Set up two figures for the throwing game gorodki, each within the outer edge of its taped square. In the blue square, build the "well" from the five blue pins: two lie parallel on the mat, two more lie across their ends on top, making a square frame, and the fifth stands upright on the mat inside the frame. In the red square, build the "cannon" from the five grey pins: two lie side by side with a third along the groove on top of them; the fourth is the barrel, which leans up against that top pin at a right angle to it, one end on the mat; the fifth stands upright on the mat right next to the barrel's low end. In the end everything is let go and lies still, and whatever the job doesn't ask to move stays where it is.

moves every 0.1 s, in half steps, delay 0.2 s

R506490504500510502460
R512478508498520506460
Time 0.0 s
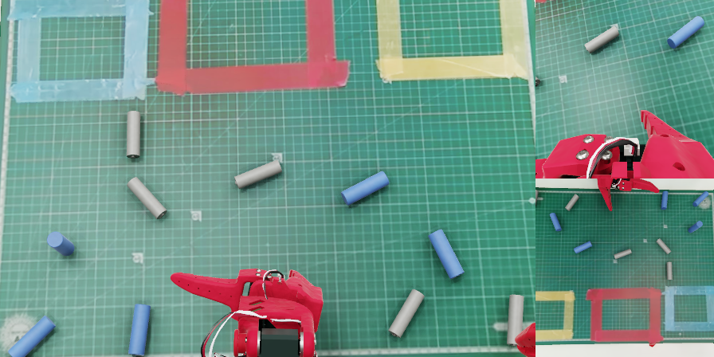C574 R499708285501587550598508483114

R520478513498530508460
R522484511496534508473
R524488509496536510485
R526492509496536508493
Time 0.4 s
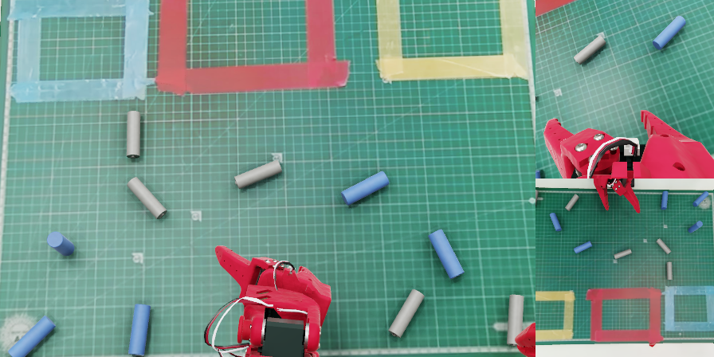C574 R503706287506589546593512464065

R526494505496534508500
R526494503496534508500
R526494503498536508500
R526496501498536508500
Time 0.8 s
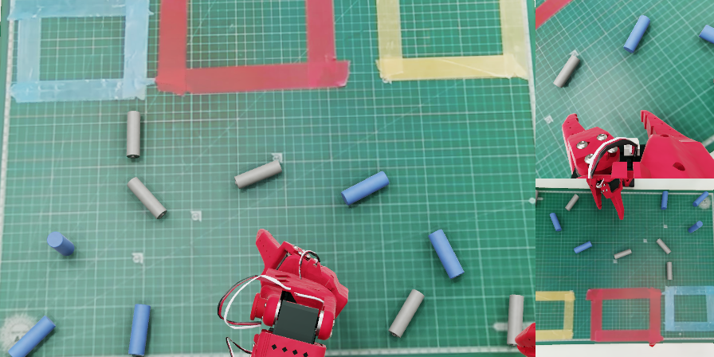C574 R509705288512591540579516441058

R526498497498536508500
R526496497498536508500
R526496495498536508500
R526498493500536508500
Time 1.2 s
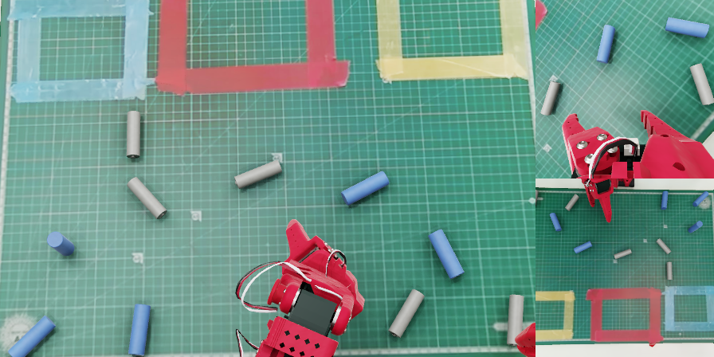C574 R514705287516593534559518422058

R522500489498536508500
R520500487498534508500
R521500485496536508500
R521502485496536510500
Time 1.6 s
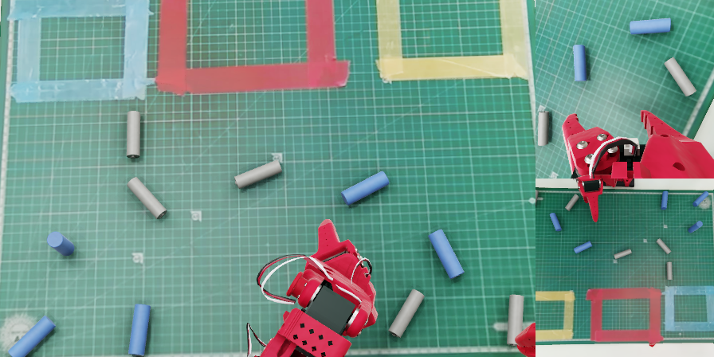C574 R519705285519594528536520409058

R519502483498536510500
R517502483498536508500
R513506480498536510500
R509508478496536512500
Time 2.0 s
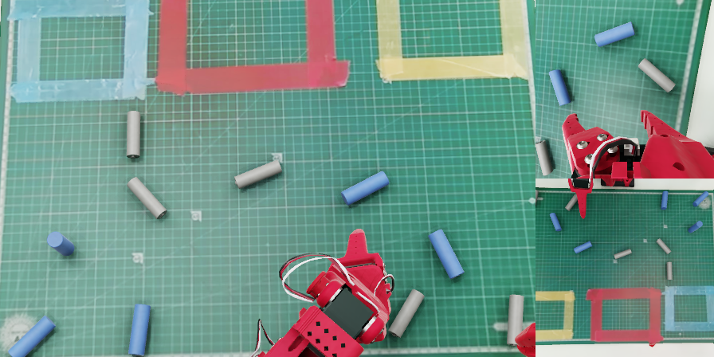C574 R523706281520596521509520402058

R507510476496536512500
R507508476496536510500
R509508480498534510500
R511512482498536510500
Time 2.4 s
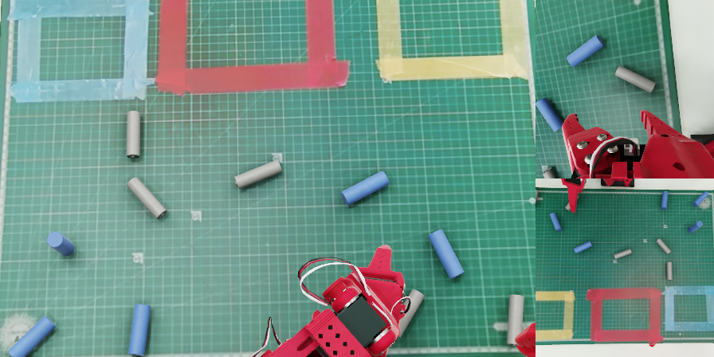C574 R526706277520597516482520404058

R514512487500534508500
R516510493500528506500
R514508496500522506500
R510510496500514504500
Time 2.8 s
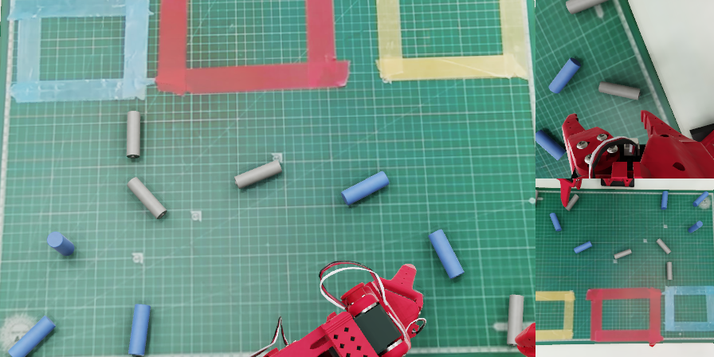C574 R529709274517598511458517411058

R506510498500510502500
R504512498498510504500
R502514496498510506500
R502514496498508504500
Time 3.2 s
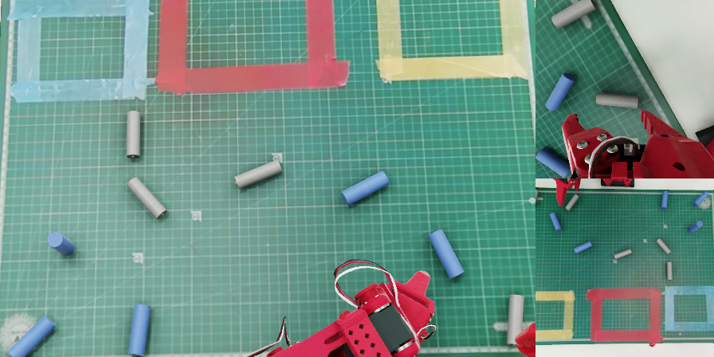C574 R531711273517598509450517415058

R498510496498504504500
R496504498
hold
hold
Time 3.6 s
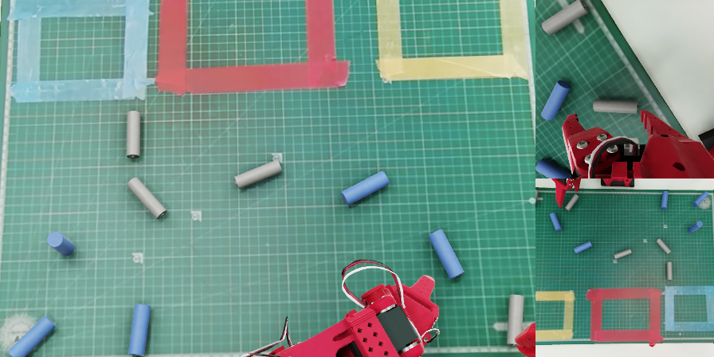C574 R531712273516598509447516417058

R498504502494498510500
R496506504489496520500
R500506506489498520500
R500512504487498520500
R500518502494498512500
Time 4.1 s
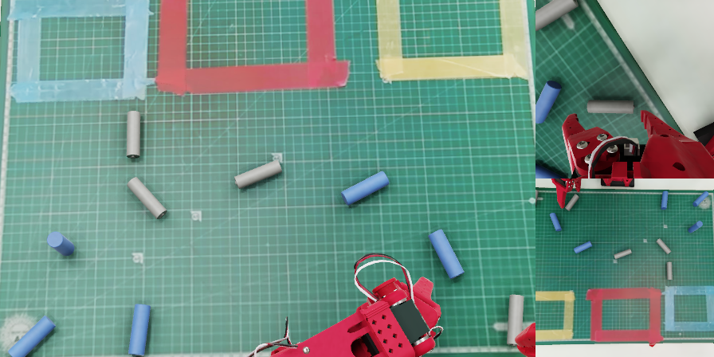C574 R531714273505600502445504416058

R500522502
R498518502
R494512500
R502504504
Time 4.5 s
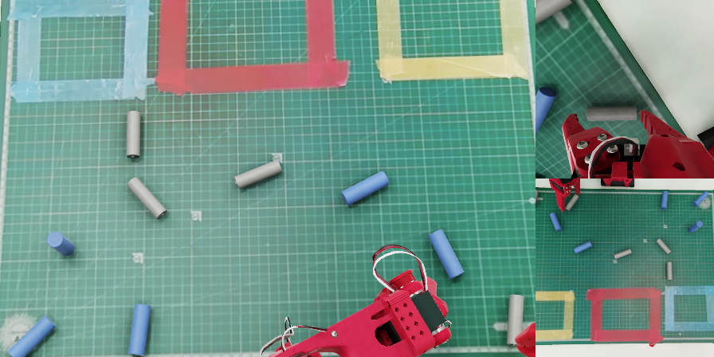C574 R531718273500600500445500416058

R506500508500496498500
R504498508502496498483
R502500506500496498483
R500500504500496500488
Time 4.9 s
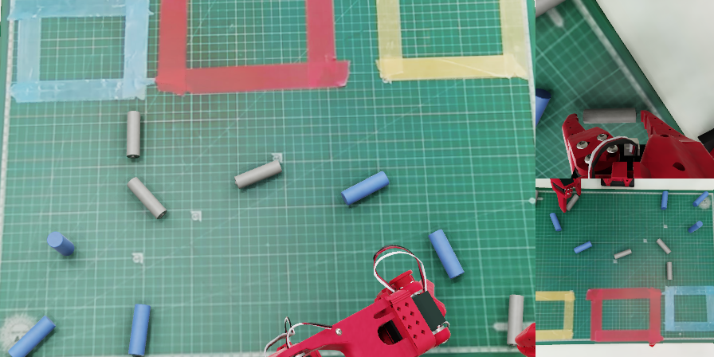C574 R531718273500600500445500416054

R500500504500498500492
R500500504500498500492
R498500504500496502492
R496494504500492500490
R496484506500490500490
R493478518502480496490
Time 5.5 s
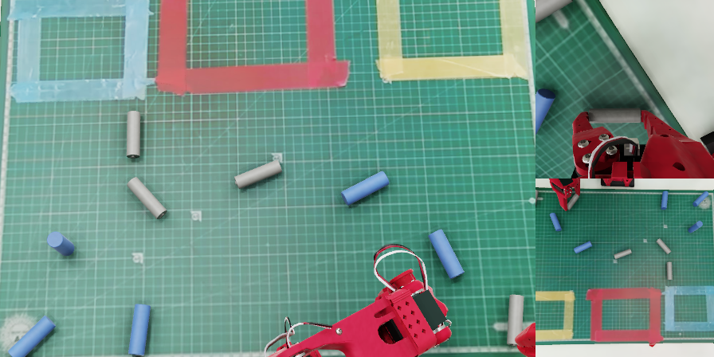C574 R532718273501600500446500416049

R493476526506470490490
R491482530508464488490
R491490532508464488490
R489492532508464488490
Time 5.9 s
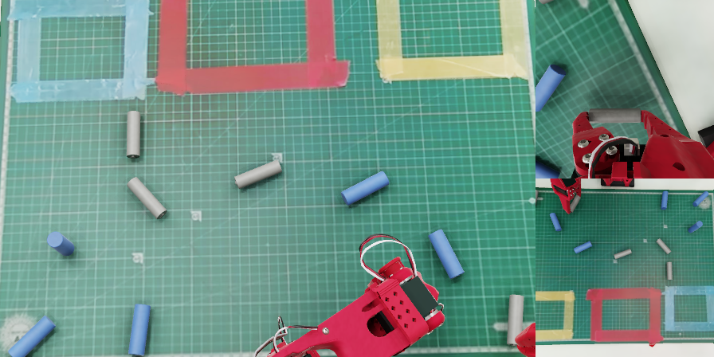C574 R529715277503600502461503408049

R487490532510464488490
R487492534510464488490
R487494532508464488490
R487494534508464490490
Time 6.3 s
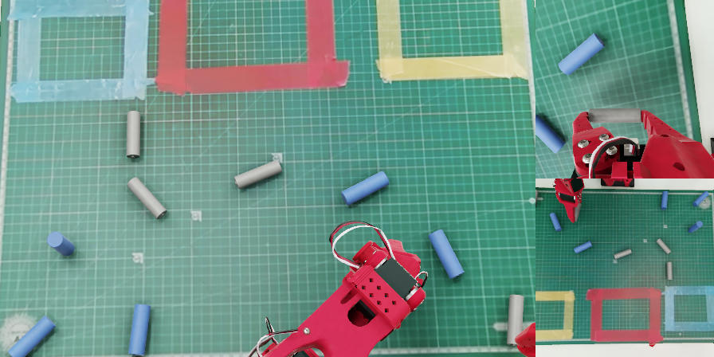C574 R527713284510599510486511402049

R487494538510464488490
R485494539510464488490
R485494537510464488490
R485494539512464488490
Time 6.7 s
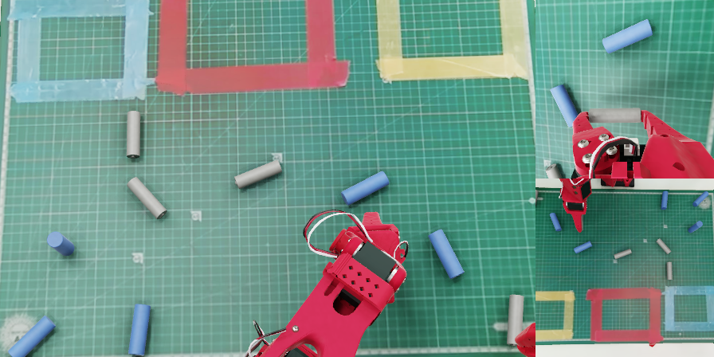C574 R524712292513597520512518402049

R484492543514464487490
R484490543514466487490
R482492543514466489490
R482492547514466487490
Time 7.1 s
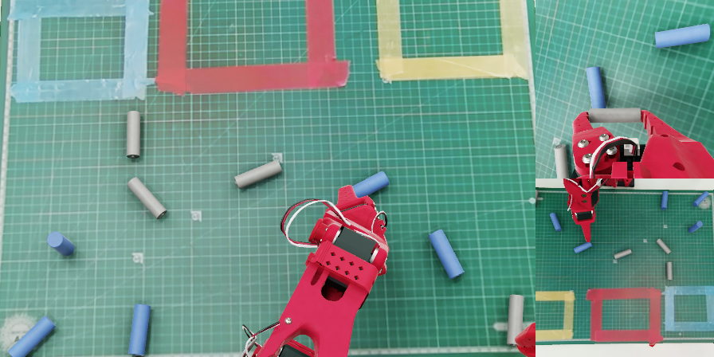C574 R520712299515594531537523410049

R482492547514466487490
R482492547516466487490
R480492549519468485490
R478492551519468485490
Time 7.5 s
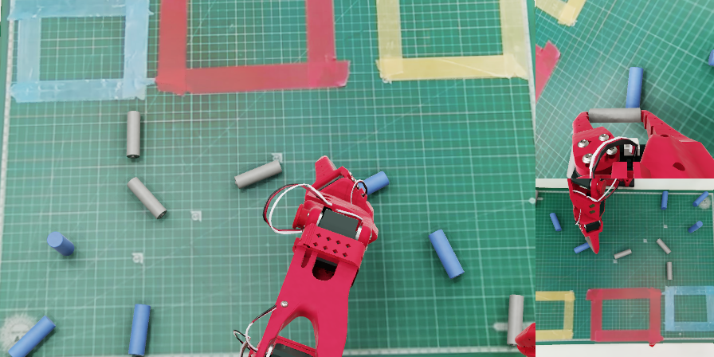C574 R517711309514589543560527424049

R478494553519468485490
R478494555519468485490
R478492555519470485490
R478492555521470483490
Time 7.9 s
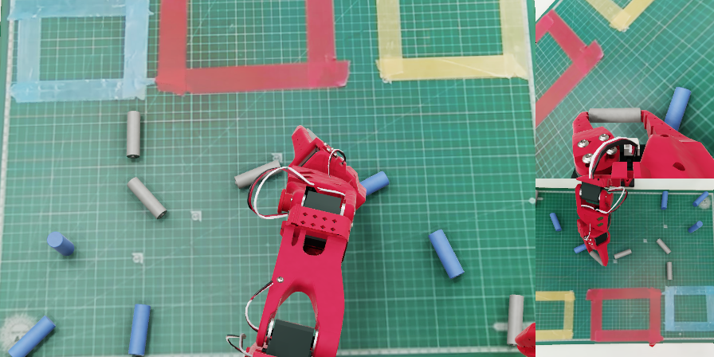C574 R512711319512582556577528443049

R476492557523472483490
R476494557523472483490
R476494559523472481490
R474496561523474481490
